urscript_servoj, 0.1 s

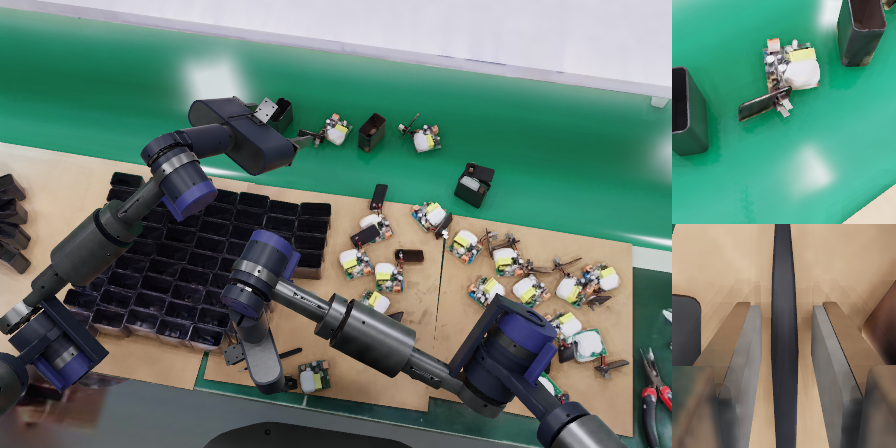R joints 154 -111 -143 -55 41 106 -43, 283 125 18, 0 0 -100, 89 46 0, 16. L joints 50 83 -60 -92 -15 75 -16, 659 145 159, 62 -41 -67, -55 -83 -1, 88. Camera 7 -38 1205, 42 6 -91, 15 -99 0
servoj([2.6805, -1.9430, -2.4886, -0.9600, 0.7076, 1.8557, -0.7472]) # right
rq_move(209) # right
servoj([0.8641, 1.4440, -1.0517, -1.5988, -0.2685, 1.3067, -0.2827]) # left
rq_move(6) # left

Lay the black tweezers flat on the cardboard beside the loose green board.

servoj([2.6854, -1.9434, -2.4848, -0.9649, 0.7103, 1.8652, -0.7470]) # right
rq_move(211) # right
